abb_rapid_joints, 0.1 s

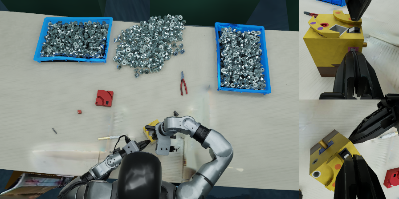R joints -86 -53 67 -6 -4 -36 69, 222 -21 123, -12 34 -93, -1 94 35, 0. L joints -3 48 -37 -31 -25 5 -6, 205 2 76, 56 -80 -23, -82 -58 0, 0. Camera 42 -8 1158, 31 1 -95, 7 -100 1
T_ROB_R: MoveAbsJ [-85.8,-53.0,67.1,-5.8,-4.0,-35.9,68.6], vmax, fine, tool0;
T_ROB_R: g_MoveTo 0.0;
T_ROB_L: MoveAbsJ [-3.3,47.8,-37.5,-31.0,-25.0,4.5,-6.1], vmax, fine, tool0;
T_ROB_L: g_MoveTo 0.0;

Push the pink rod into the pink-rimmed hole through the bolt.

T_ROB_R: MoveAbsJ [-87.1,-54.1,66.4,-6.1,-1.4,-36.6,69.8], vmax, fine, tool0;
